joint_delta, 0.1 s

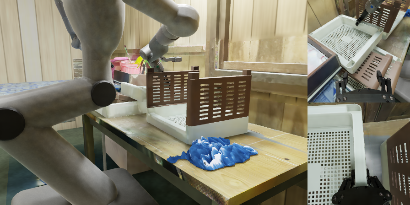R joints 66 -4 -106 -75 128 -8 -71, 435 114 120, 53 1 -85, -1 -100 -2, 25. L joints -20 116 90 -99 -70 -49 -43, 191 418 256, 52 -63 -57, -77 -64 1, 70. Camera -290 -981 324, 48 85 -20, 87 -49 -1

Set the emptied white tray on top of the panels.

R500499500500500500498475
